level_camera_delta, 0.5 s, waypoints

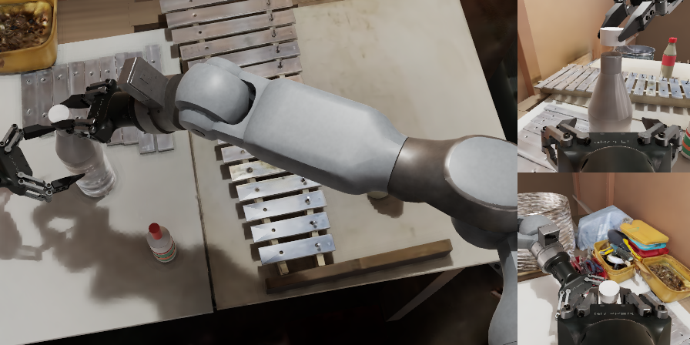R -303 877 447, -84 51 20, 23 -1 97, 31. L -318 1001 443, 79 38 48, 52 0 -86, 101. Camera 1153, 0 93 37, 100 0 0

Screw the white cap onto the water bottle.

R498514500499500500469 L508505504499501500501
